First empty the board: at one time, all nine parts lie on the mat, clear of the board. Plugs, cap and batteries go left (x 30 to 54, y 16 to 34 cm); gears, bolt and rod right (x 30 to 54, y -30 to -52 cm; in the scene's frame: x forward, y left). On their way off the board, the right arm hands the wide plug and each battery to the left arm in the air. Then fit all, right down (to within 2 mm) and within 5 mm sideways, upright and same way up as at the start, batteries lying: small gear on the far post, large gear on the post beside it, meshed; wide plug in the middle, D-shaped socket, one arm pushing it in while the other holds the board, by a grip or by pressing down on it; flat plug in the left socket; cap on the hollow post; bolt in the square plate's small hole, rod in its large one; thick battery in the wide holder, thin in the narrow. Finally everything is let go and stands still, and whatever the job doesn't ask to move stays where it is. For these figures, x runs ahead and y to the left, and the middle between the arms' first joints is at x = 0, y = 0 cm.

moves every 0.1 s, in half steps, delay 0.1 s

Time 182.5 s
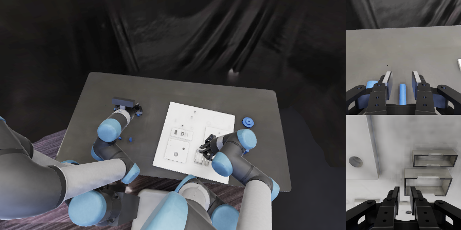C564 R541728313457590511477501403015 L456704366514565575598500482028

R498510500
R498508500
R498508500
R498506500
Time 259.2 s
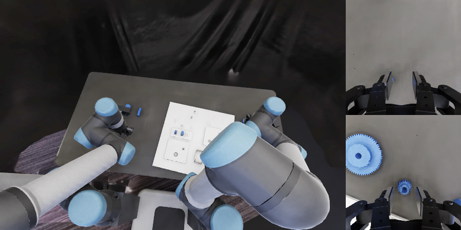C564 R603728337500600500520500402031 L439727332500600501597500477029

L483504491
L496502497
L498504498
L498502498
L498502498
L496502497
L498504498
L498504498
L498504498
L496504497
L496504497
L498502498
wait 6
L498510498
L498520498
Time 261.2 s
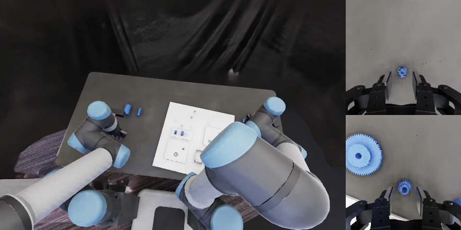C564 R603728337500600500520500402031 L434728330500600500597500477029

L500526500
L500524500
L500516500
L500514500
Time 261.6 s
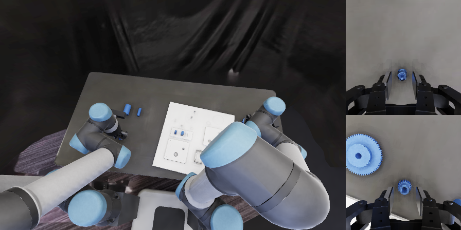C564 R603728337500600500520500402031 L434732330500600500597500477029

L500514500
L500516500
L500512500
L500508500
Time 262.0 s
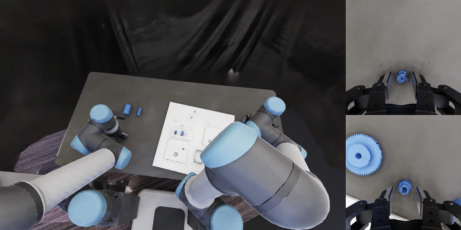C564 R603728337500600500520500402031 L434734330500600500597500477029

L500504500500500500471
L500500500500500500471
L500498502500500500473
L500496502500500500488
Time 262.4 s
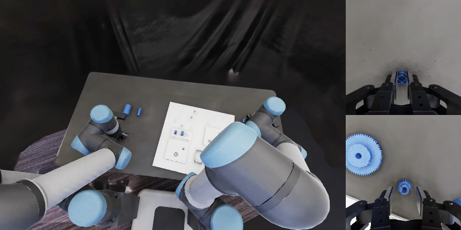C564 R603728337500600500520500402031 L434735330500600500597500477012

L502476502500500500488
L502456502500500500488
L503460505
L503480505
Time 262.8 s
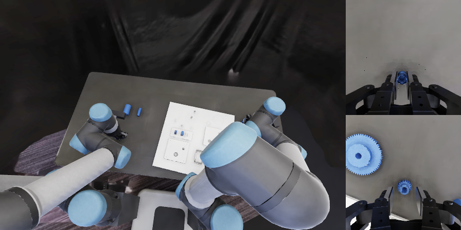C564 R603728337500600500520500402031 L434731329499600499597500478012

L503496505
L503496505
L502498502
hold
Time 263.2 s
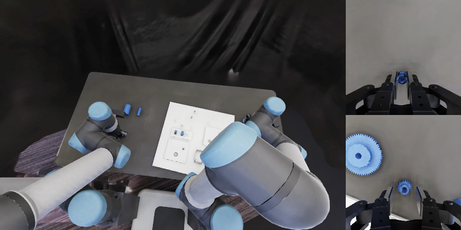C564 R603728337500600500520500402031 L434729330500600500597500478012

hold
L520496514
L571486543
L646476576
L720470592
L775476585
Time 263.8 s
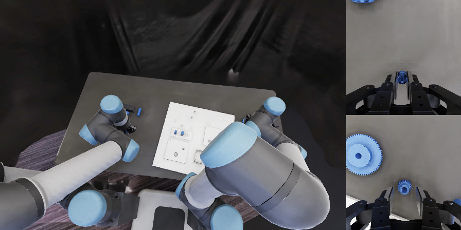C564 R603728337500600500520500402031 L451726339500600500597500478012

L803484556
L699496523
L682502499
L662506487
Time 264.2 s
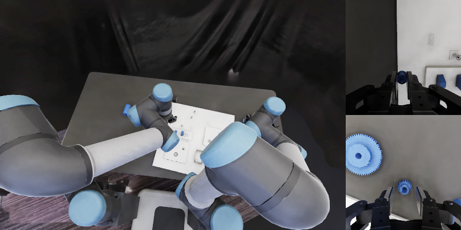C564 R603728337500600500520500402031 L495723348500600500597500478012

L668506484
L576504488
L517504495
hold
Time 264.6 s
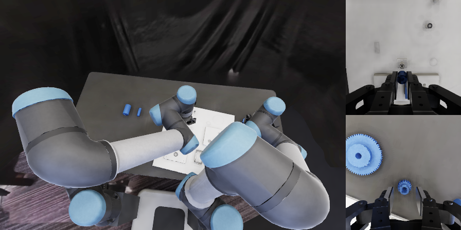C564 R603728337500600500520500402031 L518724346500600500597500477012

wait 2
L499508504
L502520513
L503524515
L502516511
L501504504
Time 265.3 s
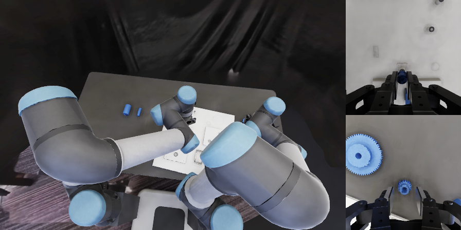C564 R603728337500600500520500402031 L518727347500600500597500477012

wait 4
L500502502
hold
L500504500
L500504500
L500506500
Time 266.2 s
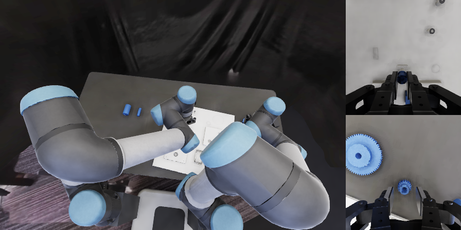C564 R603728337500600500520500402031 L518727348500600500597500477012

L500506500
L498504500
hold
hold
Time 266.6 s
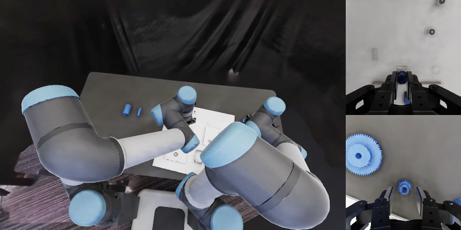C564 R603728337500600500520500402031 L518728348500600500597500477012

hold
L498502498496500501490
L498502498493500503490
L500502498493500503490
L500502500
L500504500
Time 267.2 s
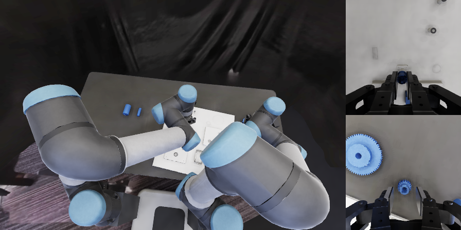C564 R603728337500600500520500402031 L518728348499600497597501477012

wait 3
L500504500
L500504500
hold
L500502500
L500504500
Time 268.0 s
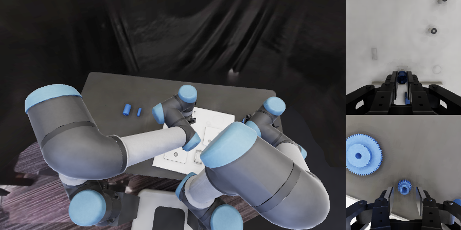C564 R603728337500600500520500402031 L518729348498600497597501477012

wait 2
L498504498
L498504498
L498504498
L500500500
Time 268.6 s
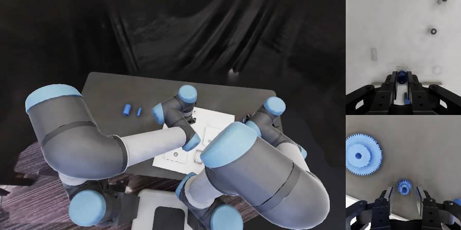C564 R603728337500600500520500402031 L518729348499600497597501477012

hold
hold
hold
hold
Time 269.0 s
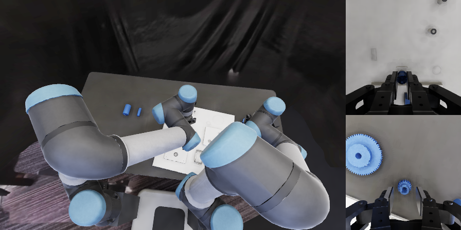C564 R603728337500600500520500402031 L518729348499600497597501477012

hold
L500502500
hold
L500504500
L500504500
L498504500
L500500500
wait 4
L500500500500500500514
L500500500500500500512
L500500500500500500512
hold
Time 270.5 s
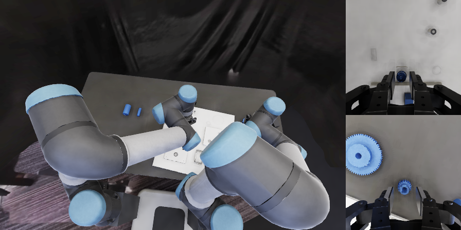C564 R603728337500600500520500402031 L518729348499600497597501477023

L500486500
L500474500
L500464500
L502464500
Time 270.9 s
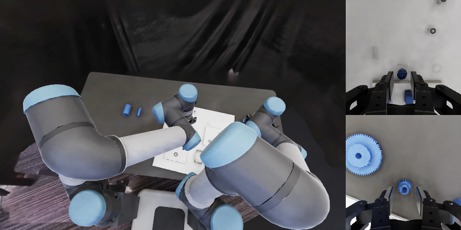C564 R603728337500600500520500402031 L518727348498600496597501477024

L502474500
L502484502
L502492502
L502492500
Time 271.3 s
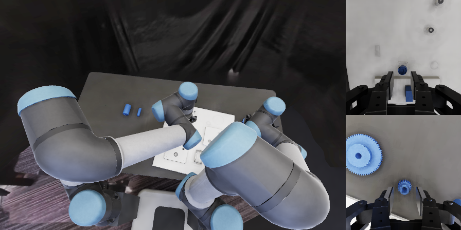C564 R603728337500600500520500402031 L518724348498600496597501478024

L504492501
L504492501
L502494500
L502494500
L502494500
L502494500
L502494500
L502494500
L502496500
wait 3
L482492507
L434480524500498500500
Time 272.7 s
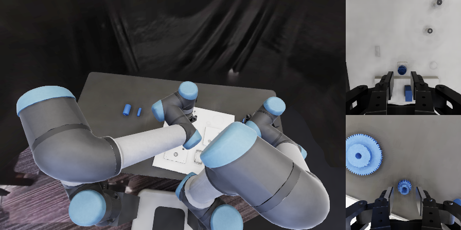C564 R603728337500600500520500402031 L518723348498600496597501478024

L361462542500496498500
L289448548502494498500
L232440535502492498500
L199442508502490500500
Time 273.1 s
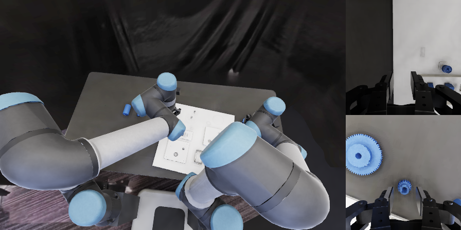C564 R603728337500600500520500402031 L492716355500600497598500480024

L297466495500494500500
L298472468500494500500
L282476439500494500500
L305478443502492500500
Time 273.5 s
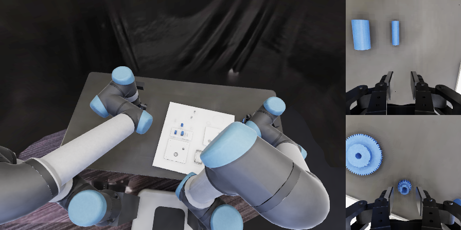C564 R603728337500600500520500402031 L451708354500600498599500484024

L331488426502494500500
L342494410502494500500
L310496379500492500500
L366500396500494500500
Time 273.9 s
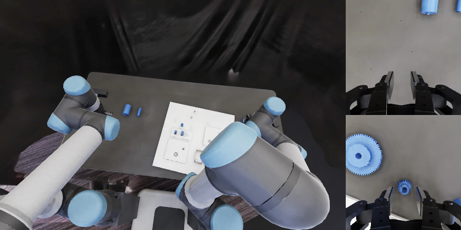C564 R603728337500600500520500402031 L417705339500600500599500488024

L420504429
L464506464
L490506488
L497506495
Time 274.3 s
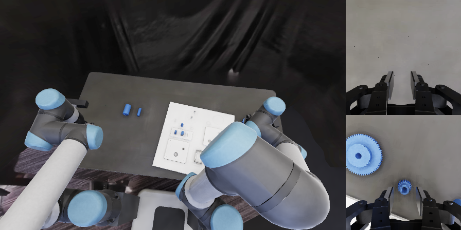C564 R603728337500600500520500402031 L403705328500600500600500490024

L499506496
L499506496
L499506496
L499504496
L498504498
L498504498
L498504498
L500504498
L500504498
hold
L498504498
L498504498
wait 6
L512498511
L551496543496502497500
L607492586493504496500
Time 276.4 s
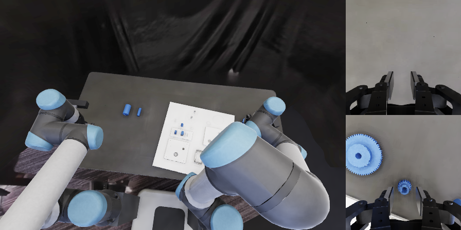C564 R603728337500600500520500402031 L404705329500600499600500490024

L672494619487508493500
L733504629485510495500
L784520619480510496500
L698518570486506499500
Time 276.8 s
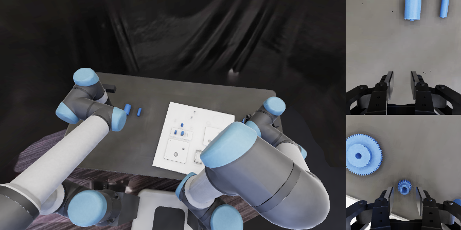C564 R603728337500600500520500402031 L436706349503600491599495486024

L715528546485506501500
L746542522485508503500
L723538517487508502500
L706546490487506504500
